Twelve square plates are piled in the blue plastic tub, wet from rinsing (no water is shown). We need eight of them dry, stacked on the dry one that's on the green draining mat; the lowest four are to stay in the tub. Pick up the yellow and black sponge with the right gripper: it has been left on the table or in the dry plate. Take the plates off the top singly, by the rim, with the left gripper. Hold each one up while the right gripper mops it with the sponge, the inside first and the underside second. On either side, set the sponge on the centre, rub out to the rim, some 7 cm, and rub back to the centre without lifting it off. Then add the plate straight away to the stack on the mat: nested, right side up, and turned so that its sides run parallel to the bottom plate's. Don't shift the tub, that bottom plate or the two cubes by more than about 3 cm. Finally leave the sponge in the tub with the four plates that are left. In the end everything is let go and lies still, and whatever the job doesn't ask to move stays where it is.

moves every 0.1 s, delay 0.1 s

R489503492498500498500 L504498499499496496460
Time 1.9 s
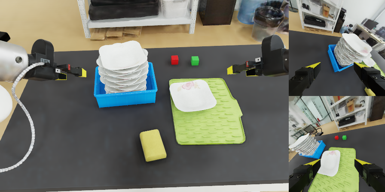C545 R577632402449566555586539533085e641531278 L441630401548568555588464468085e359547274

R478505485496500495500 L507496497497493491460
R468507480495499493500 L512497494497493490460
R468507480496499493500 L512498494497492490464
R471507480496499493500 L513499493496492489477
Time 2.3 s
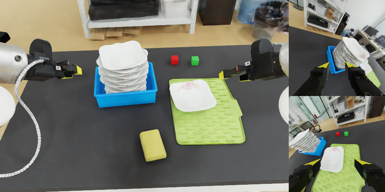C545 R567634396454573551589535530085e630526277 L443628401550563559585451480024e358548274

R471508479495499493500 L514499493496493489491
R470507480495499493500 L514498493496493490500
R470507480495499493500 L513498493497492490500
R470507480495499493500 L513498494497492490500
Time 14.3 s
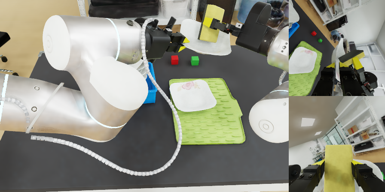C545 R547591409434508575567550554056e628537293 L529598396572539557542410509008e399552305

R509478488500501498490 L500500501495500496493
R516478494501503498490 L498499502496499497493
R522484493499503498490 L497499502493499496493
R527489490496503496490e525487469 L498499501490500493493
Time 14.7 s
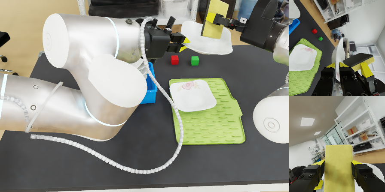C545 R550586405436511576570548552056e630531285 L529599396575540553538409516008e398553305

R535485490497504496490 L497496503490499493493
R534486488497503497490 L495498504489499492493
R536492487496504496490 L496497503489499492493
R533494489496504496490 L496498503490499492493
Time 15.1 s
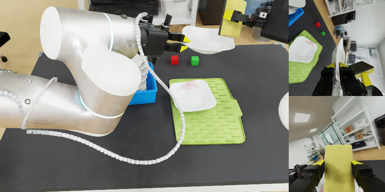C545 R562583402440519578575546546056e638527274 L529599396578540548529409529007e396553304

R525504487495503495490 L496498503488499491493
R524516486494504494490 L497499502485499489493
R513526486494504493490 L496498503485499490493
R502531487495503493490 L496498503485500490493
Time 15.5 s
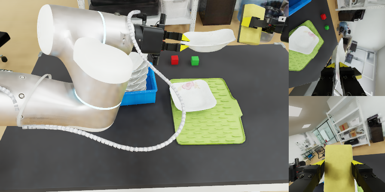C545 R573587397447530579582543539056e641523264 L529599396583538540517413547007e392556305

R497525491497501495490 L495497504491499493493
R497526488497502494490 L495498505491499493493
R498530485497503493490 L498500502487500491493
R494524487497501494490 L496500503491499493493
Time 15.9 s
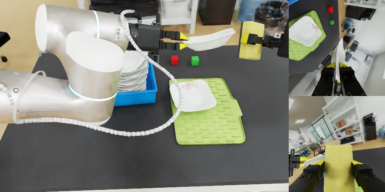C545 R574597393453537580586538533056e631519265 L529599396588534534507421561007e389558305

R487523492497502494490 L496499503491499493493
R479524495498503493490 L499500500487500491493
R476522495498500493490e456496512 L498501501490500494493
R474520498500500494490e454500514 L497501503490499494493
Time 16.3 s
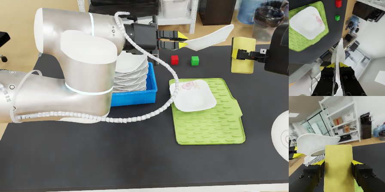C545 R568608389459544580591531529056e611516269 L529599396591529529499432573007e386562306

R470517502502502495490 L498500502488499492493
R473520501501501493490 L498501502490499493493
R475508508501500494490 L499501501493500495493
R476497516502501496490e462504503 L500501500494500495493
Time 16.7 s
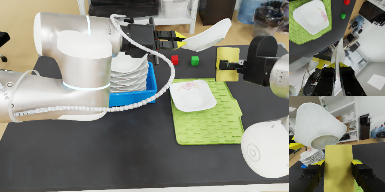C545 R560613390464545582593526527056e596517274 L528599397593525526493442581007e384564306

R495494521503499497490 L499501501496500497493
R514496522502496498490
R522501515
R526500516500501501490
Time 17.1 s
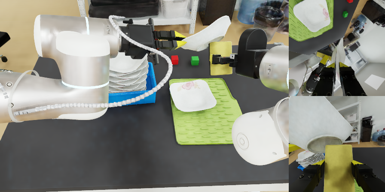C545 R559612397464545582593521530056e594519277 L528599397594523525491445583007e383565307

R525499520501498500490
R522499516
R517495518500500501490
R508491524
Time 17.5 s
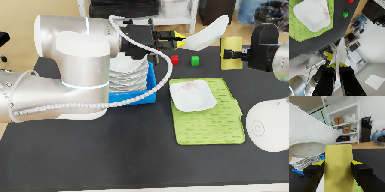C545 R566613404462544581593521532056e605521280 L528599397594523525491446583007e383565307

R511487526501499500490
R510488523502498500490
R504495506
R498502491
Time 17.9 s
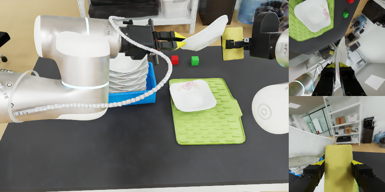C545 R569609412461544581592519534056e611523282 L528599397594523525491446583007e383565307

R490508479
R488510475
R479506477499498499490
R471501481500497499490
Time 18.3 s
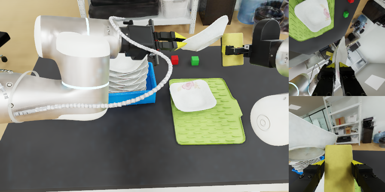C545 R566612404460544581592520534056e608522281 L528599397594523525491446584007e383565307

R467497483501496499490
R466498482501496499490
R489498477498501502490 L501510499503499505493
R510500473495506505490 L502520498507498510493
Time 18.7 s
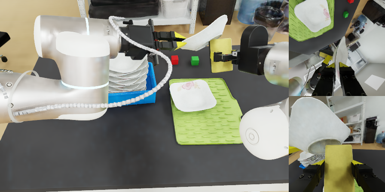C545 R557611397459544580591521536056e603519277 L527600398593525527491444583007e384565307

R517499478496506505490 L505519495506499508493
R520491486498502505490e533494484 L507522493506499509493
R527483491499500506490 L505527494508498512493
R522484495499501506490 L507521493506499509493
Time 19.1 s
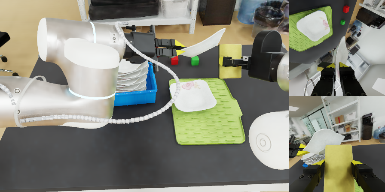C545 R565609390459544580591529531056e610517271 L527609397587535534497435576007e388563308

R520480500501500506490 L508521493505500508493
R518473504503497506490 L505524495507499511493
R520475506503499506490 L505523495506499510493
R514473510504499507490 L507522493506500509493
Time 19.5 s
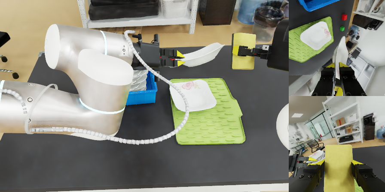C545 R572600391454539580588535533056e628518265 L529617396582543539504429570007e394562309

R504469513505497507490e537513494 L506525494508499511493
R503471513504498506490 L506524494506499510493
R498467511505497506490 L508525492506499510493
R495464510507496507490 L506525495508499511493
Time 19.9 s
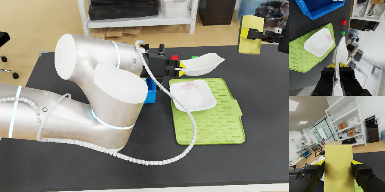C545 R572590395449531580584538538056e638522264 L529624395575549545511424564007e400562311

R498472509506497506490 L508524493506500509493
R486486510505498505490 L506524494506499509493
R472492511506497505490 L505525496507498511493
R469500509504496503490 L506524496506499510493
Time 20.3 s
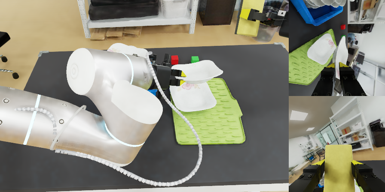C545 R568580399444519580579542545056e643526268 L529632394566554553520420556007e408564313

R470509509504497503490 L507523495506500510493
R470510509505497503490 L505523497507499510493
R470517507503496502490 L505522497507499509493
R483510505502498501490 L506516496503500506493
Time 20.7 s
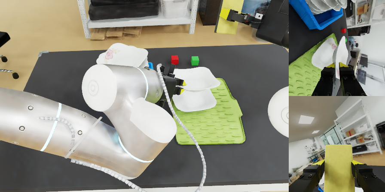C545 R555582403439509578574542553056e636530280 L531641393556557560531418548007e418566315

R487508505501498501490 L504515498502500504493
R486503505 L501511501503500504493
R487506505501498500490 L501514500502500503493
R487503503 L500512500502499503493
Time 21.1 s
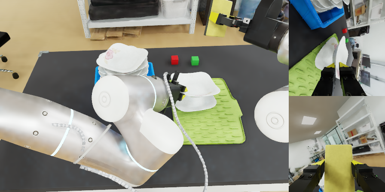C545 R550584404437508577572542555056e632533286 L531646393553558562535418546007e422568316

R492503503500499501490 L501510500
R492501502 L501508500501500502493
R494502502501499500490 L500506500
R494502502 L500505501502500502493
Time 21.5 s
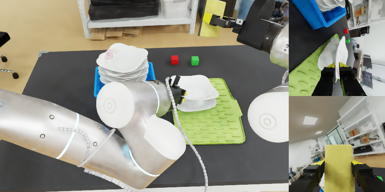C545 R546584405435507576571541557056e630534289 L532649393551558563537419545007e425570316

R495502502 L500505501
R494501502501499501490 L500506501
R495500501e501505504 L500504501501500501493
R498502501 L499503501
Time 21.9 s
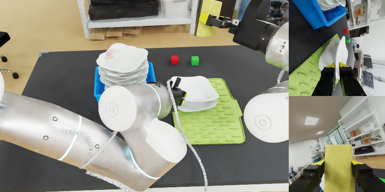C545 R545585406435505575570541558056e629535290 L532651393550558564538419544007e426571317

hold
hold
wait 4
L499504500500501498493
L499509500499502496493
